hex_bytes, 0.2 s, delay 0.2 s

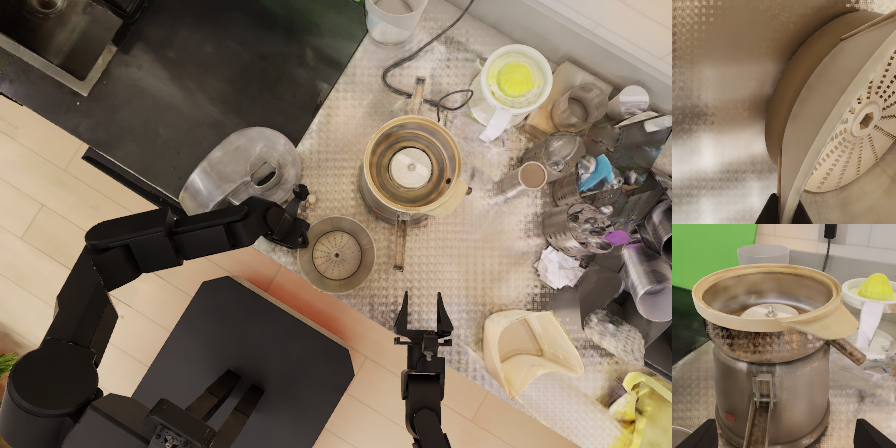R 165 1121 -46, 4 13 99, 100 0 -4, 59. L -75 1340 71, 48 81 -34, 76 -57 -29, 4. Camera 1392, 0 100 9, 100 0 0

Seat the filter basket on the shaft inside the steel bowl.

8008008008008008006767EE8037EE8057FC7F6FFF
